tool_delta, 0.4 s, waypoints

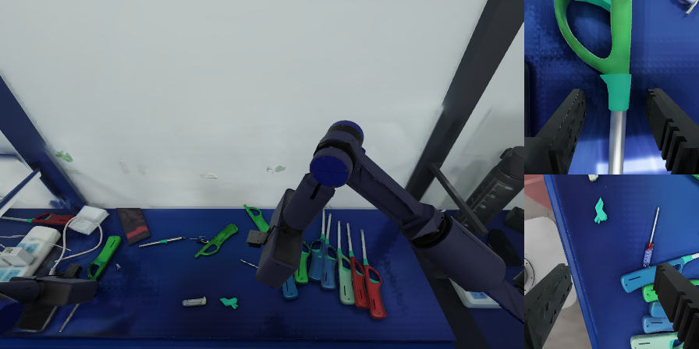R 4 476 261, -28 96 8, 24 -1 97, 48. L -483 675 299, 5 88 47, 99 0 -11, 33. Base. Camera 693, -1 67 74, 100 1 0

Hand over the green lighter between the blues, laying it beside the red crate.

R500500500500500500501 L551541418500500501501 B500500499
